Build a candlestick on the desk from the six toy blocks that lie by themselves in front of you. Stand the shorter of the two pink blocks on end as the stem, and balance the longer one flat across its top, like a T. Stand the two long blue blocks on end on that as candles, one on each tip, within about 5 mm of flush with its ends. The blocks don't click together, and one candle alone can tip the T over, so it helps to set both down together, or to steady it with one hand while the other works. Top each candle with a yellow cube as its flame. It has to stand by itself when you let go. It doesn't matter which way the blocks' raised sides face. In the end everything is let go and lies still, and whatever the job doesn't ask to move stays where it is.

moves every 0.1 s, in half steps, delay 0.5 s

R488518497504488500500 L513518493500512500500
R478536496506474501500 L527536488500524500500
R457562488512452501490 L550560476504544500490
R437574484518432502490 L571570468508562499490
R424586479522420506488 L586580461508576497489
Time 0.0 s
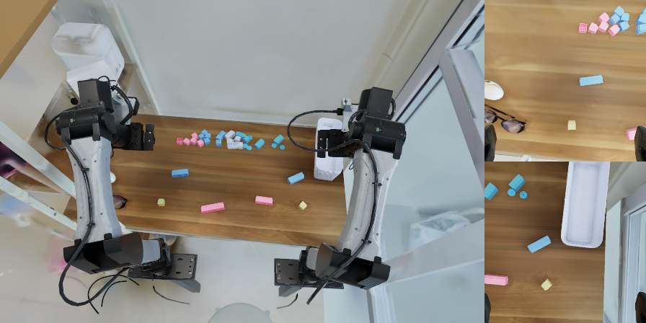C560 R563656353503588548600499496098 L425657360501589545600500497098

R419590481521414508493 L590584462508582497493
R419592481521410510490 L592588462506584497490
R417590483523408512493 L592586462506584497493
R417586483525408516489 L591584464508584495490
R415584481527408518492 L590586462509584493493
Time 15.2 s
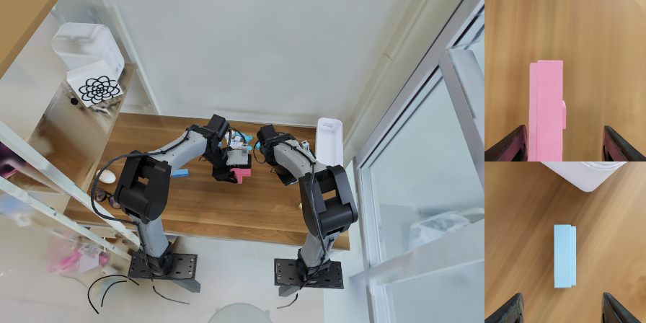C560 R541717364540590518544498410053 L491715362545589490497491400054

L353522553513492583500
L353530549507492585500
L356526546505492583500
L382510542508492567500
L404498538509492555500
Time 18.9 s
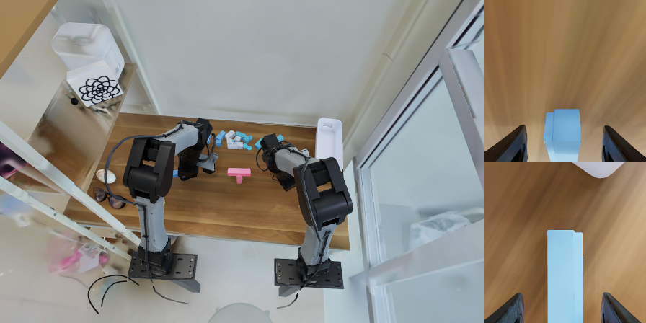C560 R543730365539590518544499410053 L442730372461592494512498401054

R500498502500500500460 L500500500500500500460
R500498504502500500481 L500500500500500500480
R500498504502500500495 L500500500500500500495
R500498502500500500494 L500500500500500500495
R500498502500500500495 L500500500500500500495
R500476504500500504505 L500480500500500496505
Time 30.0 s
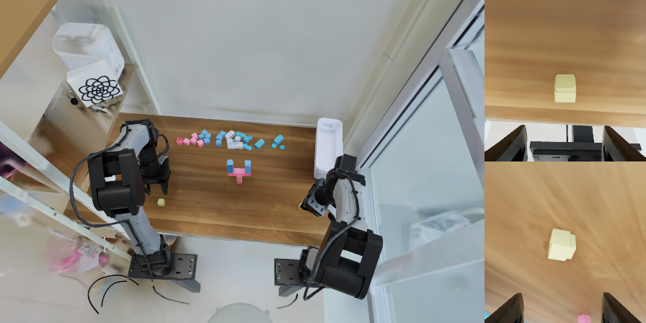C560 R551716340469593520444499417053 L426717346502592460600498502053

R496560498 L502558476
R490574495496502502500 L503570462492504499500
R489568493492502503500 L503562464490504499500
R487554489490502503500 L503552466490504499500
R489532491494502503500 L503534470490502497500
R489520493494500503500 L502520474490502497500
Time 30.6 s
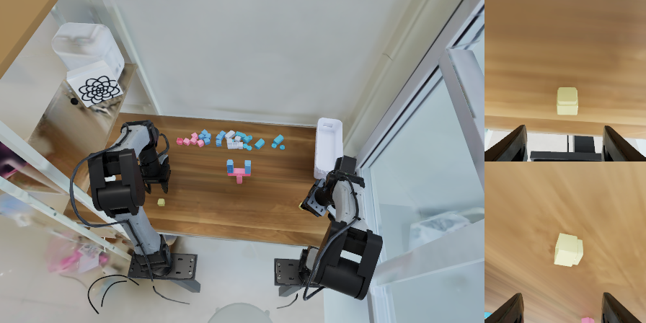C560 R552720341471593523444503417053 L426721348501593465600499502053

R491512493 L502514476492502497500
R492510495 L504514478492504497500
R492508497 L504514478492504497500
R492508497 L504514478492504497500
R492508497 L504510482494504497500
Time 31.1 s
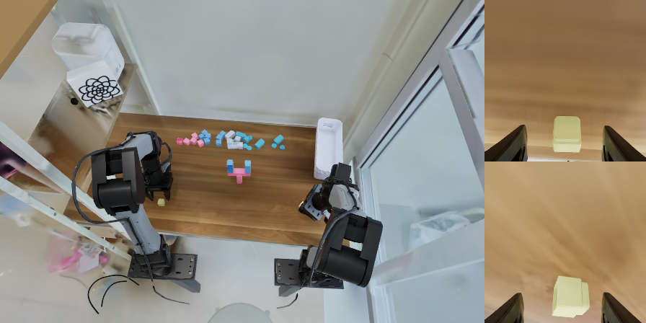C560 R552729341471593523442502419053 L425728346501593464600500502053

R494504497 L503506490
R496504498 L502504496
R496502498
hold
hold
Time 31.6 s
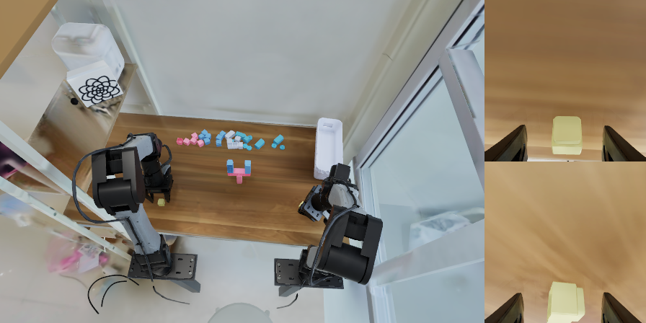C560 R551730340470593521442500418053 L426730343501592462600499501053

hold
hold
R500500500500500500460 L500500500500500500460
R500500500500500500460 L500500500500500500460
R500500500500500500480 L500500500500500500480
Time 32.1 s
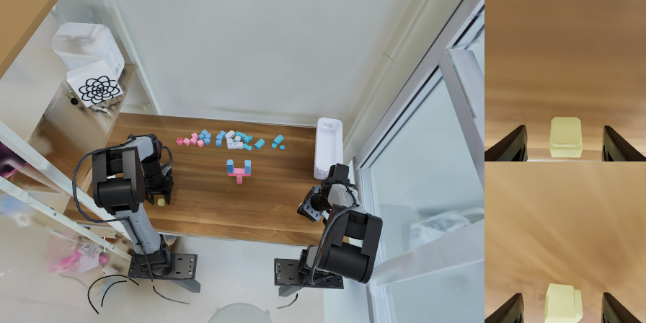C560 R551730340470593520442499418053 L426730343501592461600499500053

R500500500500500498494
R500500500500500500494
R502500500502500500494
R502482500502500500504 L500478500500496500506
R502464500 L500456500500494500500
R499424506502494498500 L511416507500482500500
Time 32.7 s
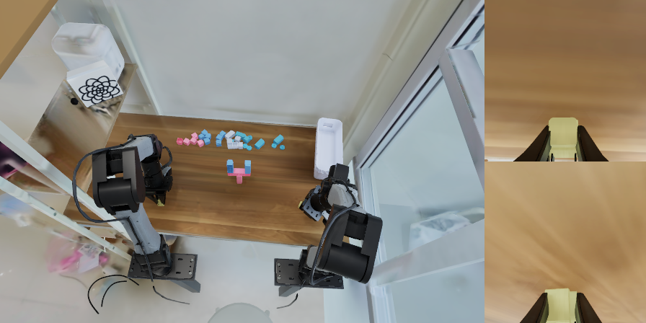C560 R551730340470593520443499418019 L426730343501592461600499500018

R502388524508492497500 L518382530510470503500
R484376549514484495500 L550376552518446506500
R461384559516474495500 L579386561520426506500
R437398561512470497500 L609404562514412503500
R428408562508470499500 L621414559512402501500
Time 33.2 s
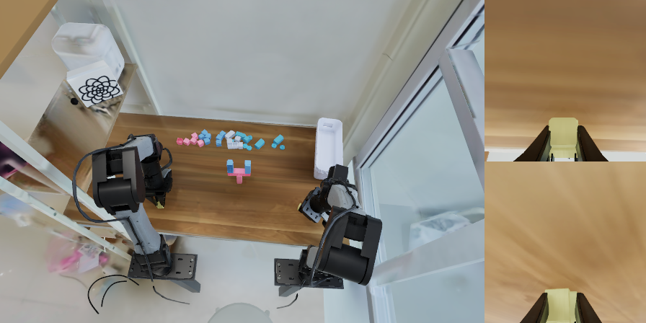C560 R549727337468593515443494418019 L426726339503589454600498501018

R420422563504470498500 L628420557510394499500
R418430565502470500500 L630420553506392499500
R416432565502470498500 L632418552504390496500
R416434567504470498500 L632418552502390496500
R412438565506470499500 L632420552502388496500
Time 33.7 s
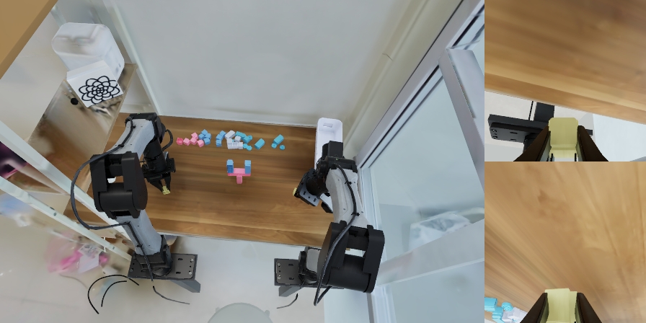C560 R539706346466593514459499409019 L440707348514591462593501537018

R410442562504470498500 L632420550501388494500
R413460553504474500500 L627430541499394494500
R416476545504476500500 L622442533497402494500
R438494525502486500500 L593460518497426494500
R455502514502492500500 L564476508496446496500
